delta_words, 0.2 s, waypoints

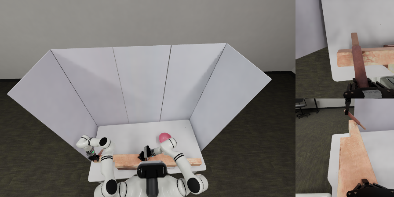R -78 1264 355, -72 70 -2, -3 0 100, 0. L -462 1200 314, 0 99 -15, 100 0 2, 30. Camera 1421, 0 75 66, 100 -1 0

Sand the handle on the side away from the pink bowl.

R right 3 down 3 near 1 tipright 1 L left 12 up 1 near 3 tipaway 0 close 30
